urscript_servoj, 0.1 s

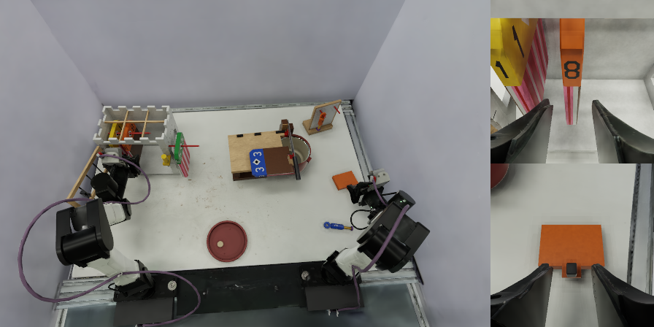R joints -51 90 24 29 -58 -32, 298 -460 66, 93 20 -31, 22 -98 1, 38. L joints 17 100 31 66 20 -1, 439 377 142, 100 -6 -5, -6 -100 2, 38. Camera -99 -21 995, 49 -3 -87, -7 -100 -1
servoj([-0.8938, 1.5736, 0.4258, 0.5080, -1.0058, -0.5662]) # right
rq_move(144) # right
servoj([0.2931, 1.7412, 0.5425, 1.1496, 0.3495, -0.0122]) # left
rq_move(144) # left

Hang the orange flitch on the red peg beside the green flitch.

servoj([0.2757, 1.7732, 0.5934, 1.1752, 0.3325, -0.0077]) # left
rq_move(142) # left
